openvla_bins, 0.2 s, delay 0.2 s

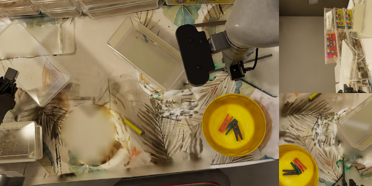R 179 -60 818, 9 16 98, -25 -95 17, 12. L -239 -35 757, 39 -91 13, 9 18 98, 2. Camera 856, -10 -15 -98

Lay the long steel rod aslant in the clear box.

128 129 132 128 128 128 46 128 128 128 128 128 128 0
